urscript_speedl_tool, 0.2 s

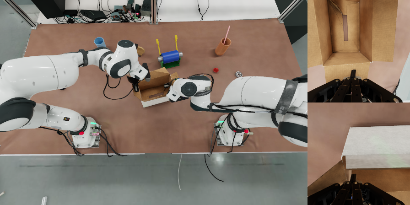R 106 890 421, -13 87 48, -97 -1 -25, 1. L -123 849 351, 3 97 -24, 23 -24 -94, 0. Camera 1051, -1 95 30, 100 1 0

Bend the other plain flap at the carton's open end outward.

speedl(in_tool([-0.007, 0.012, -0.055, 0.00, 0.00, 0.00]), a=5) # right
rq_move(251) # right
speedl(in_tool([0.057, 0.010, -0.020, 0.01, -0.01, -0.01]), a=5) # left
rq_move(255) # left
